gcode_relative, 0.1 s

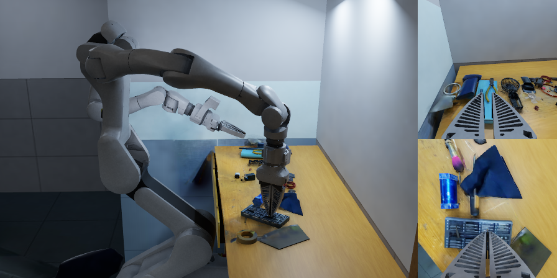R 590 -304 32, -1 0 -100, 90 -44 -1, 3. L 467 256 101, 91 -1 -42, -1 -100 1, 17. Camera 539 -1766 817, -10 93 -34, 99 11 0

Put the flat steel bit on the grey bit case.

T1 G91 G1 X0.2 Y0.2 Z0.5 A0.0 B0.0 C0.0 S0.2
T2 G91 G1 X0.0 Y0.0 Z0.0 A0.0 B0.0 C0.0 S17.4
